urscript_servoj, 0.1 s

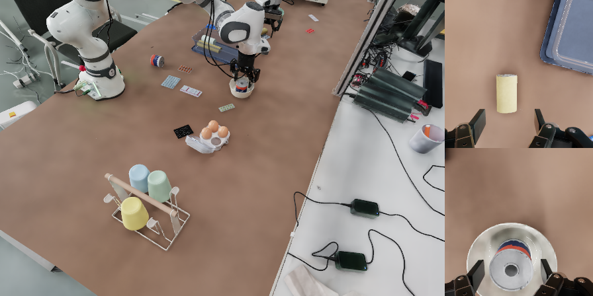R joints 1 36 30 -106 -24 136 -40, 557 -227 56, 0 0 -100, 99 -11 -1, 74. L joints -5 33 -34 -106 23 131 26, 513 152 99, -3 -1 -100, -97 -23 3, 65. Camera 884 -1138 848, -24 54 -81, 89 46 4
servoj([0.0122, 0.6233, 0.5153, -1.8544, -0.4234, 2.3651, -0.6948]) # right
rq_move(39) # right
servoj([-0.0921, 0.5712, -0.5987, -1.8498, 0.4018, 2.2842, 0.4600]) # left
rq_move(66) # left

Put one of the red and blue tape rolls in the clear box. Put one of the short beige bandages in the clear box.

servoj([0.0097, 0.6193, 0.5163, -1.8605, -0.4227, 2.3675, -0.6961]) # right
servoj([-0.1235, 0.6270, -0.5673, -1.8098, 0.4541, 2.3062, 0.4596]) # left
